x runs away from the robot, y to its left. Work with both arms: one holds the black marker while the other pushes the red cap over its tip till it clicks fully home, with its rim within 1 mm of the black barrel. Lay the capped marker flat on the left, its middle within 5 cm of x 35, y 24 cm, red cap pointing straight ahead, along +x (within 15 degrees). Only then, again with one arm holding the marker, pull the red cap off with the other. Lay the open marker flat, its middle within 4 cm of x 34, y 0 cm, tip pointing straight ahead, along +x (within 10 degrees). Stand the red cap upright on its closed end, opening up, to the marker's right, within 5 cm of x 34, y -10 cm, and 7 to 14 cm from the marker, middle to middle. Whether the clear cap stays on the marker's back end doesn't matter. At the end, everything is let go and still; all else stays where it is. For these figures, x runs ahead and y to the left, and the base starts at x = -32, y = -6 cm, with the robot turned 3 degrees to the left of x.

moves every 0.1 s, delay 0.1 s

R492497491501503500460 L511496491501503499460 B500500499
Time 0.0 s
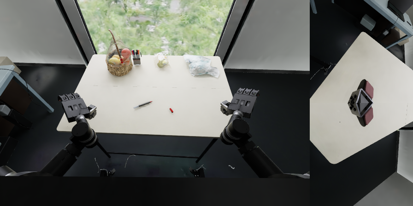C554 R622692371485561578599506514117e620649252 L381697368518565574598493482122e381650252 E500556

R483493481502506501460 L521492483503507499460
R474493472504512501460 L532493474504510498460
R469493466505517501460 L539493467505512497460
R461498462504515501505 L543498463505514497500
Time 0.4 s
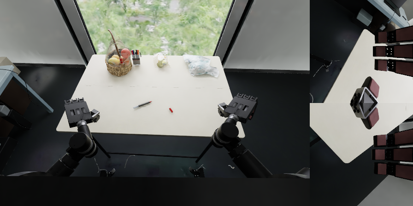C554 R614689360500556583600506496038e608650250 L395693358532559574594491467041e378651241 E500556

R462501461504514501500 L544502463505514497493
R461506462505506501500 L543508463505514497492
R461511463505498500500 L542513463505514498500
R463516464504492500500 L536516468504511499500
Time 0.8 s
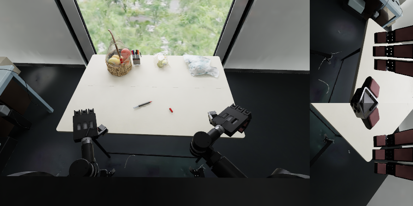C554 R597691343508549587599508486035e593649244 L414695341550550570584491446035e374652228 E500556

R464519467504488500500 L531517473504510498500
R470520470503489500500 L523514480503508499500
R475519474502491500500 L516512485501505500500e508500487
R482515481502495500500 L509506493e510500486
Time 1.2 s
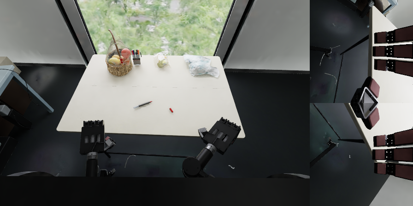C554 R584698332495545589600509501035e591650234 L424701333559546566577492437035e374652223 E500556

R487511486501498500500 L501502497
R492506493 L499500500
R498502499
R500500500
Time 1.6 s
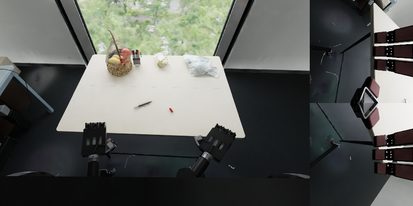C554 R580702327492544590599509505035e589650231 L426702332560546565576491436035e376652220 E500556

hold
B504502503
B509504506
B513506509
B517508510
B520509511
B520509513
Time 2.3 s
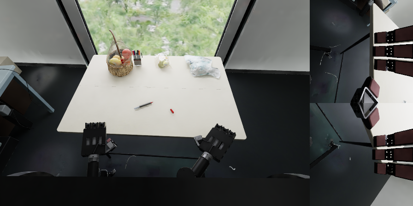C553 R581703335491543590599509505035e590651239 L426703339560546566577491436035e377653227 E500556

B521510513
B521510514
B521510514
B521510514
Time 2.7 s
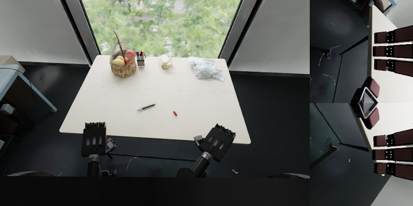C554 R580702336491543590599509505035e590650239 L426702339560546566577491437035e377652228 E500556

B521510514
B521510514
B521510514
B521510514
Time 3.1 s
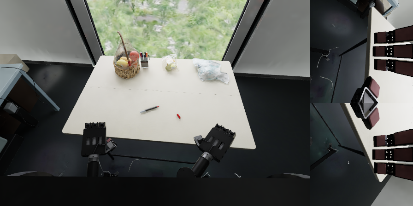C555 R580708332491543590599509506035e589656236 L425708335559546566577491437035e377658223 E500556

B521510514
B520510514
B520510514
B520510514
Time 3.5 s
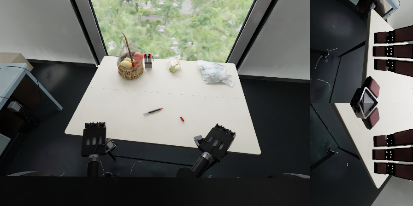C554 R578704334492543590600509505035e587652237 L424703339560546565576491436035e374654228 E500556

B521510514
B521510514
B521510514
B521510514
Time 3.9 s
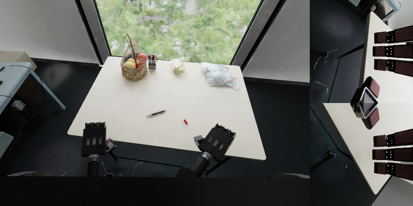C554 R581703333491543590599509506035e591652237 L426703336559546566577491437035e378654224 E500556

B521510514
B521510514
B521510514
B521510514
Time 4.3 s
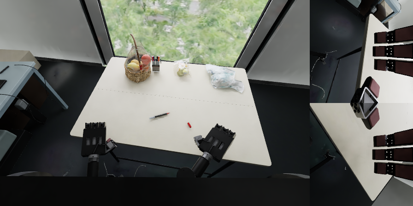C554 R579704334492543590599509505035e588652238 L425704339560546565576491436035e375654227 E500556

B521510514
B521510514
B521510514
B521510514
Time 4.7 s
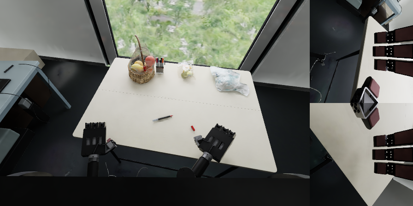C553 R580699339492543590599509505035e590647243 L426699343560546566577491436035e377649232 E500556

B521510514
B521510514
B521509514
B521509514
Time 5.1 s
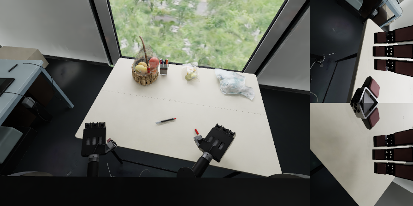C554 R579700333491543590599509505035e588648237 L425700337560546566577491436035e376650225 E500556

B521509514
B521510514
B521510514
B521510514
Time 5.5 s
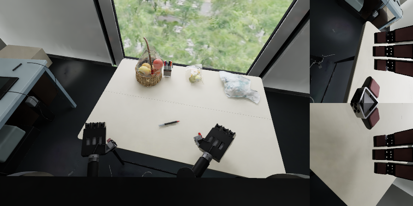C554 R575701333491543590599509506035e585649237 L421701336559546566577491437035e373651223 E500556

B521510514
B521510514
B521510514
B521510514
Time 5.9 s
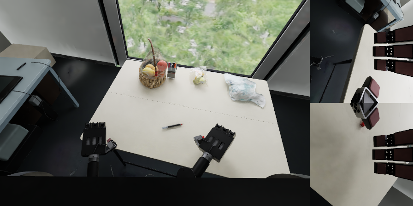C554 R579702334491543590599509506035e589650238 L425701337559546566577491437035e377652225 E500556

B516507510
B512505507
B507504505
B505503503
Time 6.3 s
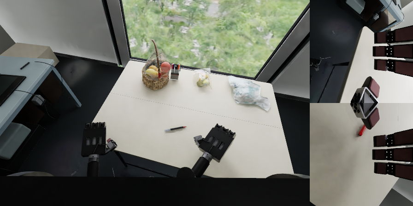C553 R581702332492543590600509504035e590650236 L427702338560546565576491436035e377652227 E500556

hold
hold
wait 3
R498509502500499501500
R496519504501498501500
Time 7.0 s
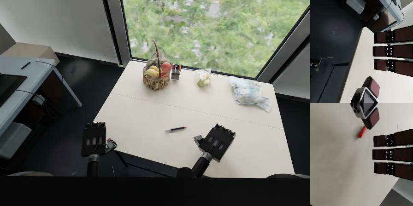C554 R581706331491543590599509505035e589653235 L427705335560546565576491436035e377655224 E500556

R497518504
R498515503
R499511501
R500508500
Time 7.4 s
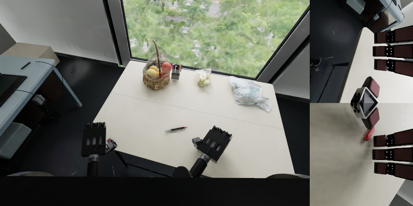C554 R580713332490543590599510507035e586652238 L427705335560546565576491436035e377655224 E500556

R500506500
R499505501
R499504501500499500474
R500502500500499500474
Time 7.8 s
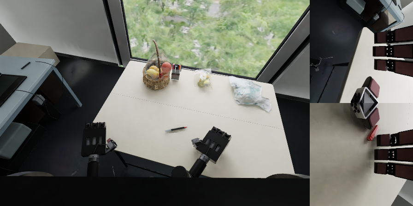C554 R580716332489543590599510507006e583651240 L427705335560546565576491436035e377655224 E500556

R500501500500500500505
R500501500e495498497
hold
hold
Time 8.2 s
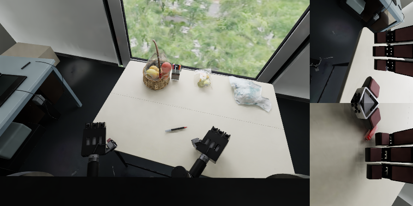C554 R580716332489542590599510507007e583651239 L427705335560546565576491436035e377655224 E500556

R500498500
R500496500
R500490500
R500483500
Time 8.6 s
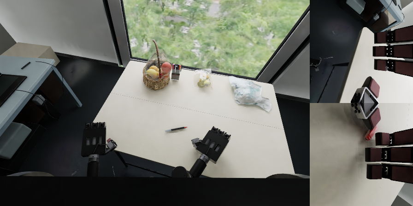C554 R579714332489543590599509507007e585652237 L427705335560546565576491436035e377655224 E500556

R501475500
R501468501
R502470501
R502473501
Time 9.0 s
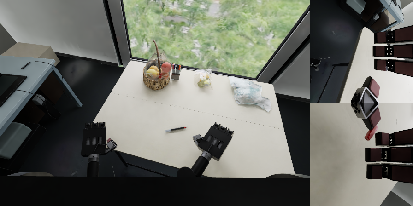C554 R579703332489543590599509508007e590653233 L427705335560546565576491436035e377655224 E500556

R502486501
R502497501
R502499501
R502499501
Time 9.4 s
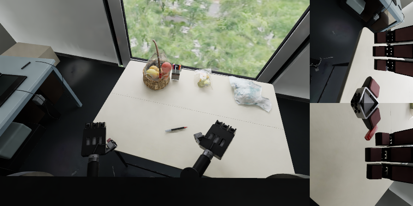C554 R579698332489543590599510508007e591654231 L427705335560546565576491436035e377655224 E500556

R502499501
R503500501
hold
hold
hold
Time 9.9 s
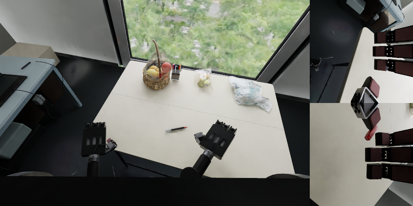C554 R580698332489543590599510507007e591654231 L427705335560546565576491436035e377655224 E500556

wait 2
B502499495
B503497489
B503495484
B503493482
B503491479
B503490477
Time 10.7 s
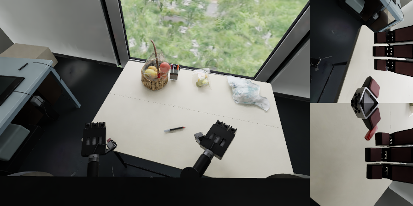C553 R582695333491543590599510506007e592651231 L429702338561546564575491435035e378652228 E500556

B503490476
B503490476
B503489475
B503489475
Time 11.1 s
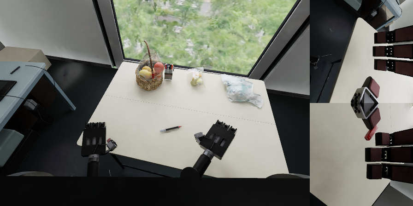C554 R582694332490543590599510506007e592650230 L429701336561546565576491435035e378651225 E500556

B503489475
B503489475
B503490475
B503490475
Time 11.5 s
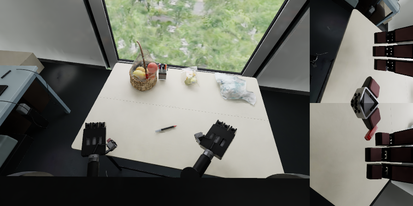C554 R579696333490543590599510506007e589652231 L426704338561546565576491435035e375654227 E500556

B504490475
B504490475
B504489475
B503489475
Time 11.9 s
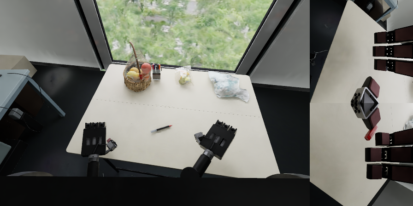C554 R577695333490543590599510506007e587651231 L424702338561546565576491435035e373652227 E500556

B503489475
B503489475
B503490475
B503490475
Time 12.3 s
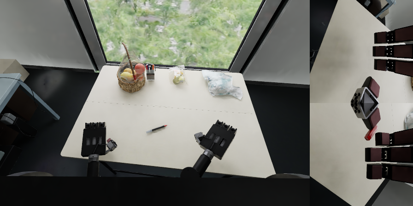C554 R582697330490543590599510507007e592653229 L429704335560546565576491436035e378655223 E500556

B503490475
B504490475
B504490475
B504490475
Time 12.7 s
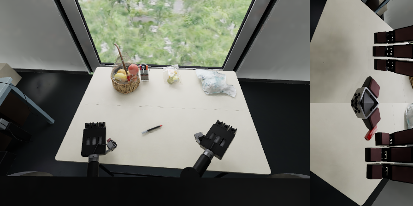C553 R580695334490543590599510507007e590651233 L427703338560546565576491436035e376653227 E500556

B504489475
B503489474
B503489475
B503490475
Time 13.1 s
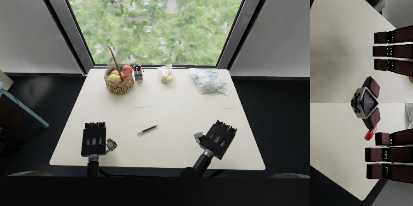C555 R583700334490543590599510506007e593656233 L430707339561546565576491435035e379658228 E500556

B504490475
B504490475
B504490475
B504490475
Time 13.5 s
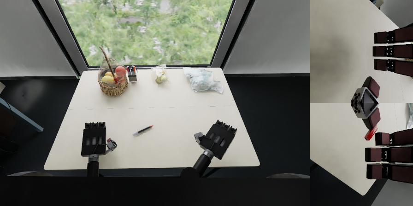C554 R581695334490543590599510506007e591651232 L428702339561546565576491435035e377653228 E500556

B504490474
B503490474
B503490475
B503490475
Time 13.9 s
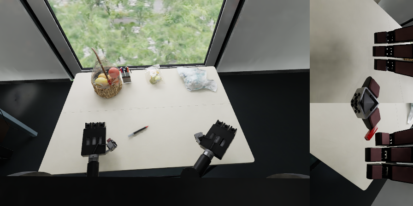C554 R577694334491543590599510506007e587650232 L424701339561546565575491435035e373652228 E500556

B504490475
B504490475
B504490475
B504490475
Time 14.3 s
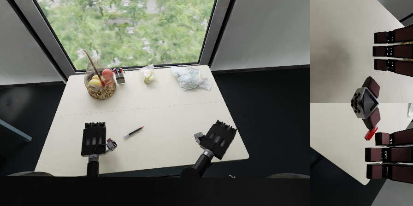C553 R578695339490543590599510506007e588651237 L425702343561546565576491435035e374652233 E500556

B504490475
B504490475
B504490475
B504490475
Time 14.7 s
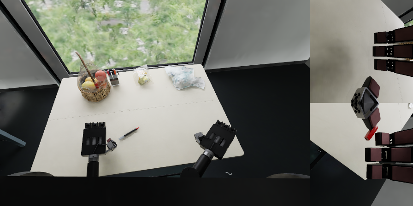C553 R579693333491543590599510506007e589649232 L426700338561546565576491435035e375651228 E500556

B504490475
B504490474
B504490474
B504490474
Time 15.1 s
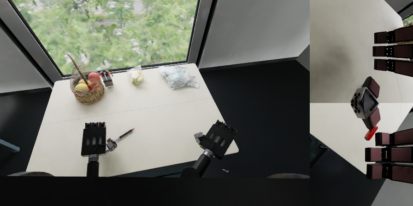C553 R581694336490543590599510507007e591650234 L428701339560546565576491436035e378651228 E500556

B503490475
B503490475
B503490475
B503490475
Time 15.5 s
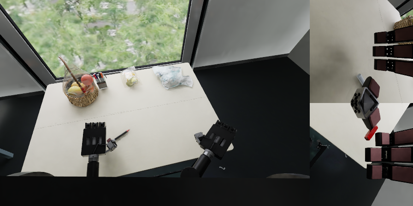C554 R579694332490543590599510507007e590650231 L426701336560546565576491436035e376652225 E500556

B503490475
B503490475
B502492481
B502494486
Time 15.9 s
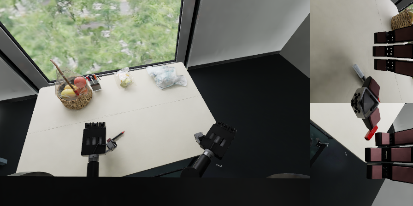C554 R581696333491543590599510506007e590652232 L428703339561546565575491435035e376653227 E500556

B501496491
B501497494
hold
hold
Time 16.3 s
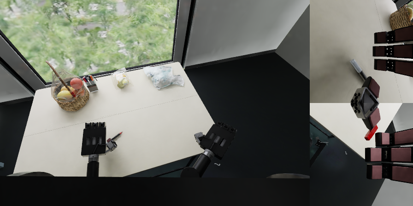C554 R579695335490543590599510507007e590651234 L426702339560546565576491436035e376653228 E500556

hold
hold
hold
R497492501499499501500 L503510502
R495485502498497501500 L506519503501501500500
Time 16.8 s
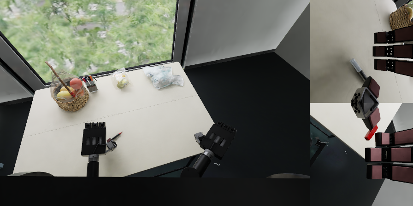C554 R579694335489543590599510507007e591651233 L426703339560546565576491436035e377653228 E500556

R489482504495493503500 L506518503
R482482507493490506500 L504516502e517501499
R478483509492488507500 L503512501e516501494
R476485509491487507500 L501509500
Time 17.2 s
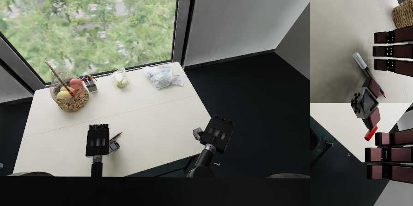C554 R571686338473552581596518521007e594652230 L428711340561545565576492435035e382653230 E500556

R475487509491486508500 L500507500
R475489509490486508500 L500505500
R476490509490487508500 L501504500500500500474e508500495
R475490510491487508500 L501503500500500500474e509500493
